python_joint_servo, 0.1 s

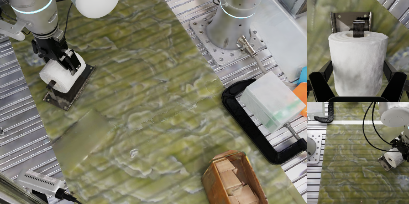R joints -1 -29 4 106 -2 45 -33, 607 -76 97, 1 0 -100, 59 -81 1, 91. Camera 629 540 990, -23 -38 -90, -88 47 3
arm.servo_j([-0.014, -0.504, 0.072, 1.855, -0.029, 0.777, -0.584])
arm.gripper.move(0.091)

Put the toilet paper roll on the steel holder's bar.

arm.servo_j([-0.008, -0.513, 0.072, 1.845, -0.032, 0.774, -0.581])
arm.gripper.move(0.076)
